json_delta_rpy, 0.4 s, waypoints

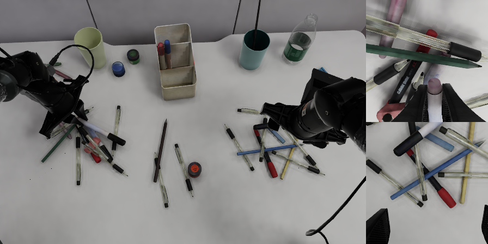R 273 -237 168, 17 3 -98, -39 -91 -10, 69. L 366 242 50, -9 -24 -97, 86 -50 5, 11. Camera 18 0 838, 39 -2 -92, -4 -100 0

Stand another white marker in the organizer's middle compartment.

{"right": {"position": {"x": 36.4, "y": 16.2, "z": -33.7}, "rotation": {"roll": 0.1, "pitch": 2.5, "yaw": -14.8}, "grip": 0.44}, "left": {"position": {"x": -4.1, "y": 3.8, "z": 61.1}, "rotation": {"roll": 5.3, "pitch": -13.6, "yaw": -2.9}, "grip": 0.00}}
